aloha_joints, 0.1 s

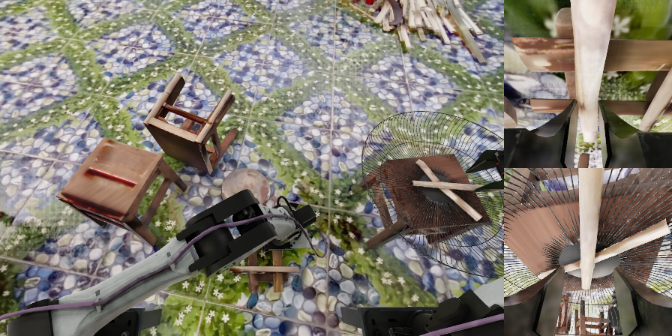R joints -46 144 112 -58 0 48, 332 -616 314, 0 0 -100, -100 7 0, 53. L joints -61 179 118 -29 0 29, 217 -48 55, -1 1 -100, -100 -1 1, 22. Camera 67 1 875, 47 0 -88, 0 -100 0
[-1.067, 3.130, 2.051, -0.506, 0.003, 0.503, 0.25, -0.800, 2.521, 1.963, -1.010, 0.008, 0.838, 0.61]

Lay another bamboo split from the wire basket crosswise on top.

[-1.067, 3.130, 2.051, -0.506, 0.003, 0.503, 0.00, -0.807, 2.527, 1.971, -1.000, 0.008, 0.853, 0.60]
